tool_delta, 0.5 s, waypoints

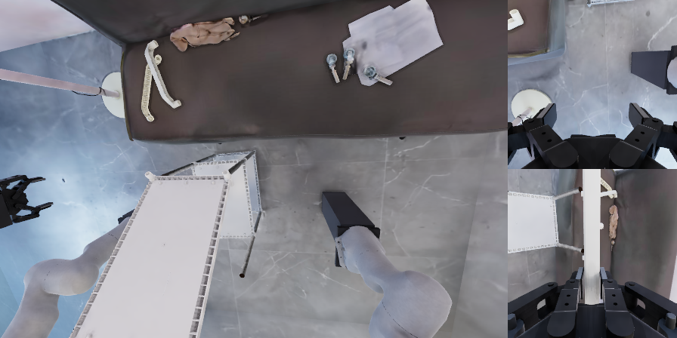R -238 208 -456, -7 74 66, -7 -67 74, 17. L -823 466 -225, 0 100 1, 2 1 -100, 85. Camera 882, -16 96 -23, 99 17 0

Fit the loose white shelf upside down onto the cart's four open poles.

R505492509495502497484
